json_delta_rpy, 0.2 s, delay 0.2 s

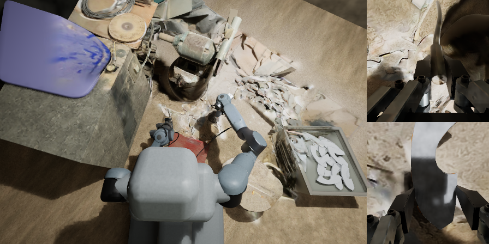R 545 -318 79, 10 -10 -99, -71 -71 0, 50. L 422 58 246, 61 -9 -79, 78 24 58, 14. Camera 40 -45 1421, 30 1 -96, 2 -100 -1

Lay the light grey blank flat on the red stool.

{"right": {"position": {"x": -25.0, "y": 12.7, "z": 5.2}, "rotation": {"roll": -1.1, "pitch": 0.0, "yaw": 3.5}, "grip": 0.06}, "left": {"position": {"x": -2.4, "y": 10.9, "z": -9.5}, "rotation": {"roll": 6.6, "pitch": 0.0, "yaw": -4.0}, "grip": 0.00}}
